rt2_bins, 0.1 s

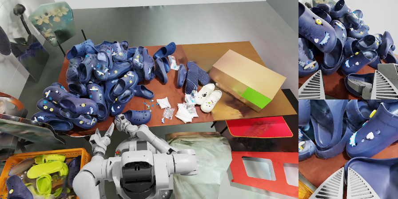R 475 201 56, 60 48 -64, 51 -84 -15, 6. L 354 254 206, 93 -1 -36, 12 -93 34, 119. Camera -146 -40 1298, 55 -4 -84, -7 -100 -1

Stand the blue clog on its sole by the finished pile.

0 128 128 126 128 128 127 255 128 128 128 128 128 128 3
